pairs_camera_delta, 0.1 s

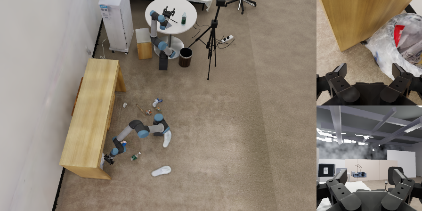R 157 -1233 2783, 36 -92 13, 92 33 -20, 85. L -635 701 2762, -46 59 66, -76 -65 6, 85. Camera 3136, 0 -45 -89

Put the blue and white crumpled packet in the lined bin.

R: position x=+0 y=+0 z=+0 rotation rx=+0.0 ry=-0.1 rz=+0.0 grip=-1 | L: position x=+4 y=-4 z=+38 rotation rx=+5.2 ry=+1.0 rz=-2.6 grip=+1
